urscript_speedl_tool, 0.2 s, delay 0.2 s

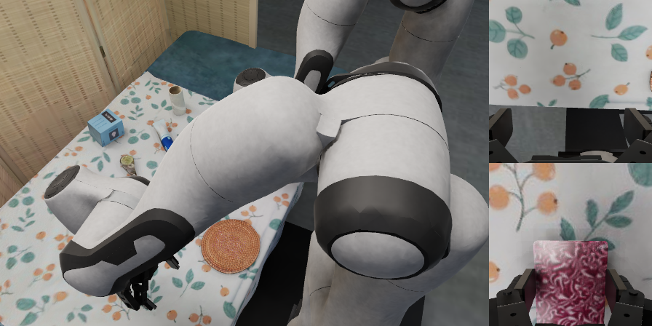R 19 881 691, 1 100 1, 67 -1 74, 52. L -170 768 275, 34 93 -16, 41 1 91, 85. Camera 926, 0 79 62, 100 0 0

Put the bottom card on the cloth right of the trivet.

speedl(in_tool([-0.052, -0.108, 0.014, 0.00, 0.00, -0.41]), a=5) # right
rq_move(129) # right
speedl(in_tool([0.000, 0.000, 0.000, 0.00, 0.00, 0.00]), a=5) # left
rq_move(0) # left
